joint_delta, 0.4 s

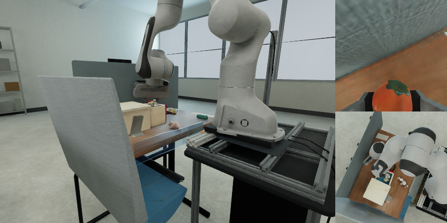R joints -6 29 3 -142 15 183 50, 493 -42 66, 22 0 -98, -38 -92 -8, 38. Camera -238 576 229, 68 -70 -22, -72 -70 0

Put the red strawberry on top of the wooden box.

R501498500501501498507498
